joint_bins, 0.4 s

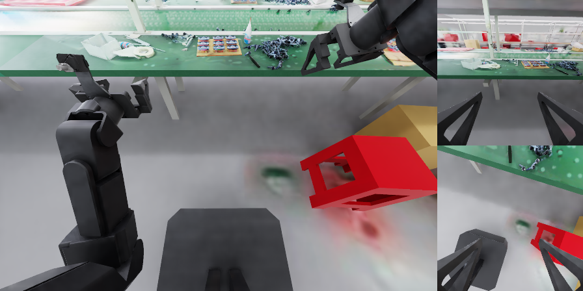R joints -68 52 58 -115 -68 -38 88, 571 -240 161, 41 13 -90, 30 -95 0, 99. L joints 3 -11 9 130 14 0 -48, 530 264 142, 100 -1 -8, -1 -100 0, 99. Torso joints 160. Base. Camera 217 27 368, 50 0 -87, 0 -100 0

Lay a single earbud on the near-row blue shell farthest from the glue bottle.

128 128 128 128 128 128 128 252 128 128 128 128 128 128 128 251 128 144 130 129
